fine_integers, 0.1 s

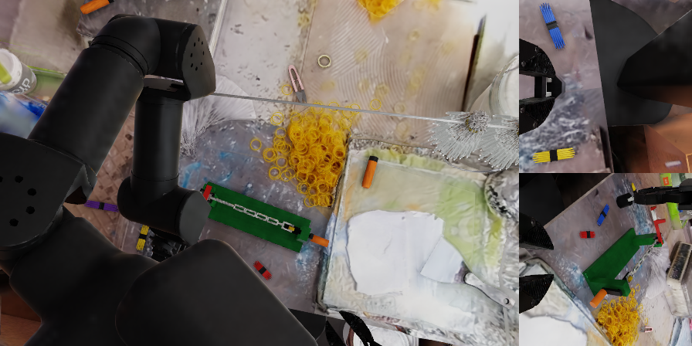R 152 -194 110, 17 80 -57, 98 -21 0, 29. L 37 152 73, -19 -8 -98, -36 93 0, 24. Camera 144 18 1229, 12 11 -99, 67 -74 0
15172,-19380,11025,-18430,-14881,-9591,2855,3692,15214,7290,5360,-28845,617,2399

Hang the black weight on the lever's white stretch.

15170,-19393,11016,-18431,-14885,-9590,2972,3851,15160,9399,5344,-28822,616,0
